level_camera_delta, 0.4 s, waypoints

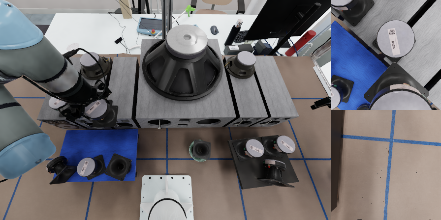R 817 624 284, 3 100 0, 100 -3 7, 88. L -238 435 187, 0 100 1, 70 -1 71, 81. Camera 811, 1 92 39, 100 -1 0

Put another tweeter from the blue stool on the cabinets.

L452497637499500502460
